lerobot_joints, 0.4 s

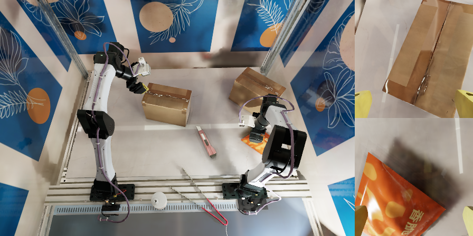R joints -18 93 60 -50 -2 -91, 285 -389 64, 12 0 -99, 96 -27 11, 91. L joints -7 128 140 -83 40 72, 455 144 256, 17 -66 -73, -99 -13 -11, 77. Camera -169 -5 998, 50 0 -87, -1 -100 -1
{"right_j1.pos": -18.0, "right_j2.pos": 93.3, "right_j3.pos": 59.8, "right_j4.pos": -49.9, "right_j5.pos": -1.7, "right_j6.pos": -91.5, "right_grip.pos": 98, "left_j1.pos": -6.8, "left_j2.pos": 127.9, "left_j3.pos": 139.5, "left_j4.pos": -83.5, "left_j5.pos": 39.5, "left_j6.pos": 72.2, "left_grip.pos": 83}

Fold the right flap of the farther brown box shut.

{"right_j1.pos": -18.4, "right_j2.pos": 95.0, "right_j3.pos": 52.2, "right_j4.pos": -38.1, "right_j5.pos": -0.7, "right_j6.pos": -93.7, "right_grip.pos": 98, "left_j1.pos": -6.8, "left_j2.pos": 127.9, "left_j3.pos": 139.5, "left_j4.pos": -83.5, "left_j5.pos": 39.5, "left_j6.pos": 72.2, "left_grip.pos": 84}
